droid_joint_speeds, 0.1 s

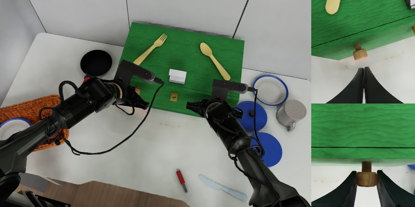R joints 30 99 -73 -24 42 43, 408 -153 180, 53 0 -85, -1 -100 0, 26. L joints -32 92 -79 13 49 -20, 378 102 242, 50 -17 -85, -32 -95 0, 0. Camera 12 -48 990, 42 8 -91, 20 -98 0

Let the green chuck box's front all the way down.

[0.05, -0.08, 0.19, -0.13, -0.10, 0.10, 0.78, 0.01, 0.00, -0.01, -0.01, 0.00, 0.01, 1.00]
